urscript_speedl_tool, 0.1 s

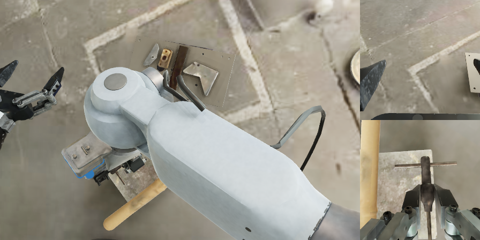R -282 628 -73, -39 87 -31, -62 0 78, 17. L -401 516 113, 16 59 79, 98 -2 -18, 101. Camera 728, -25 97 2, 97 25 0

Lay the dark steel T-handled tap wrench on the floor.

speedl(in_tool([0.011, -0.003, -0.011, 0.00, 0.00, 0.00]), a=5) # right
rq_move(255) # right
speedl(in_tool([0.000, 0.000, 0.000, 0.00, 0.00, 0.00]), a=5) # left
rq_move(0) # left
